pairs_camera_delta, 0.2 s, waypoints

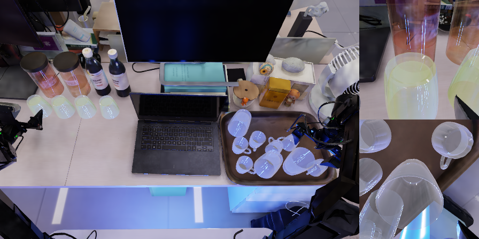R 413 106 761, -3 53 85, 67 64 -38, 87. L -570 -33 909, 14 -71 69, 99 12 -7, 85. Camera 847, 2 -51 -86

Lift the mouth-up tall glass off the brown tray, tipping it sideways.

R: position x=+0 y=-1 z=+1 rotation rx=+0.2 ry=-0.1 rz=-0.1 grip=+1 | L: position x=+2 y=+2 z=+0 rotation rx=-0.5 ry=+0.3 rz=+0.4 grip=+1
